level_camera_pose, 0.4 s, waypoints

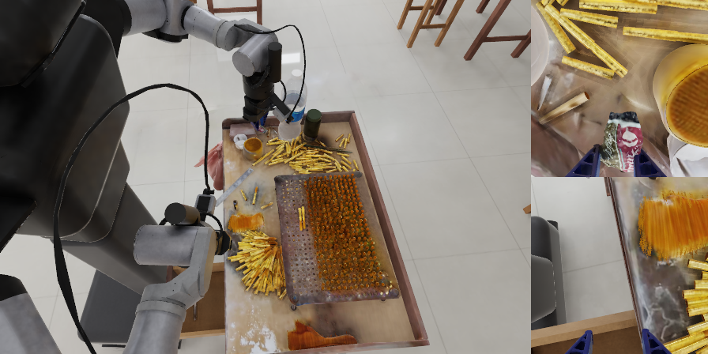R -131 755 274, 3 90 43, 100 0 -9, 32. L -15 758 662, 5 100 -5, -66 0 -75, 22. Camera 825, 0 85 53, 100 0 0
R467689318503590543600500491032 L496690415505600495434500425022

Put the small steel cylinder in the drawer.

R473688332506591540599500485032 L495683414505600495434500425000
